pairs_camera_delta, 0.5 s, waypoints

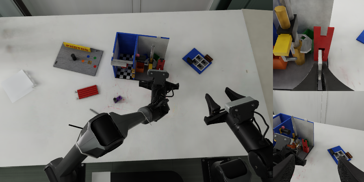R 257 13 691, -29 -70 65, 95 -29 12, 62. L 98 -70 966, 9 -63 77, 100 8 -5, 3. Camera 957, 1 -35 -94

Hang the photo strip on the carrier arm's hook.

R: position x=+0 y=+1 z=+2 rotation rx=-0.4 ry=+0.2 rz=-0.1 grip=+1 | L: position x=-16 y=-2 z=+0 rotation rx=+1.7 ry=-1.4 rz=-0.3 grip=-3
